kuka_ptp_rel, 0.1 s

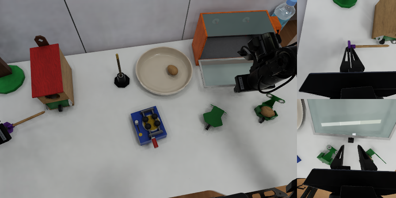R joints 2 110 -83 47 0 4, 365 -318 69, 26 -1 -97, -4 -100 0, 42. L joints 27 101 -51 2 -20 5, 361 446 60, 65 -3 -76, 17 -97 18, 7. Camera 82 49 673, 44 -8 -89, -18 -98 0

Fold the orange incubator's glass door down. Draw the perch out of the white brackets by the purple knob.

R: PTP_REL {A1 -2.72, A2 -2.57, A3 2.36, A4 0.33, A5 2.35, A6 -8.67}
R: GRIP(48.5)
L: PTP_REL {A1 -1.35, A2 -2.53, A3 -0.73, A4 5.73, A5 0.31, A6 -6.82}
L: GRIP(2.2)
